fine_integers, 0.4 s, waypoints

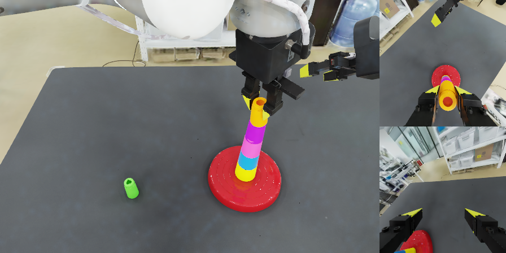R 694 -257 189, 53 53 -66, 34 -85 -40, 85. L 530 -87 245, 10 -13 -99, -78 -62 0, 29. Camera 181 30 592, 66 2 -75, 0 -100 -2
69450,-25693,18866,-24610,-2640,-8686,8500,53007,-8666,24502,27557,-13297,2181,2889

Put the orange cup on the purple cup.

69450,-25694,18866,-24610,-2640,-8686,8500,53186,-8683,24052,28219,-13534,459,1484
